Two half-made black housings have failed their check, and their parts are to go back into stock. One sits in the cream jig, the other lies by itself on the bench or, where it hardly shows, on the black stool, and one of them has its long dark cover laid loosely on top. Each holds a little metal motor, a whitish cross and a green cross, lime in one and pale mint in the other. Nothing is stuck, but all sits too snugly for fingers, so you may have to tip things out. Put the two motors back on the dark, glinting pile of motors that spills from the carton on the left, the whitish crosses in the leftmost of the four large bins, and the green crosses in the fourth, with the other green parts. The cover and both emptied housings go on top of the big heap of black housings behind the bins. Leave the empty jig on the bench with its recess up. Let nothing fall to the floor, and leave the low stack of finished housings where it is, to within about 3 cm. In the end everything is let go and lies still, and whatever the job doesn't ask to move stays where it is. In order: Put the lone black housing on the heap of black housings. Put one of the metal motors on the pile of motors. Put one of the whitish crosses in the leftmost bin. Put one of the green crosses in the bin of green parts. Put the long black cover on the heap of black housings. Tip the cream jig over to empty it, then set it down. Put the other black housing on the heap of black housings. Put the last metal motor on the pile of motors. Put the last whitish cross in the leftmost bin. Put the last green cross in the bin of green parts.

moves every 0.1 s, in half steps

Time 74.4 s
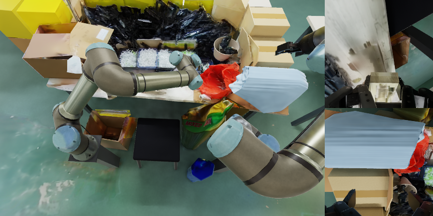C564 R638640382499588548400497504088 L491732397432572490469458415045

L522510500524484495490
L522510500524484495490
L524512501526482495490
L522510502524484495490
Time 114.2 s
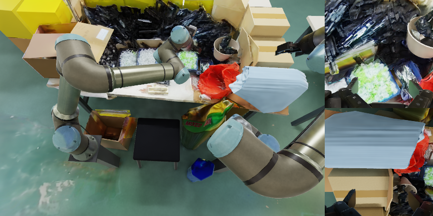C564 R638640382499588548400497504088 L544686440535577554584500446087

hold
hold
hold
hold
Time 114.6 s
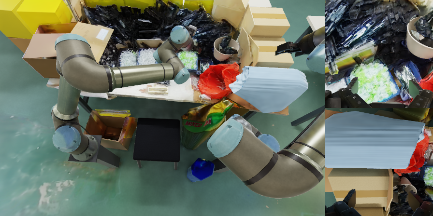C564 R638640382499588548400497504088 L544686440535577554584500446087

hold
hold
hold
hold
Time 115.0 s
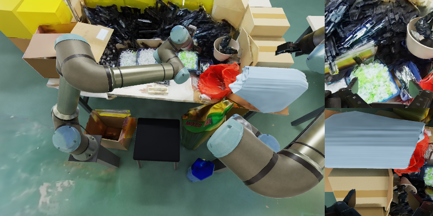C564 R638640382499588548400497504088 L544686440535577554584500446087

hold
hold
hold
hold
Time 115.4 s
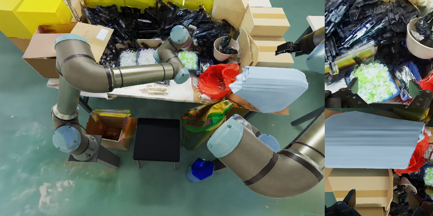C564 R638640382499588548400497504088 L544686440535577554584500446087

done
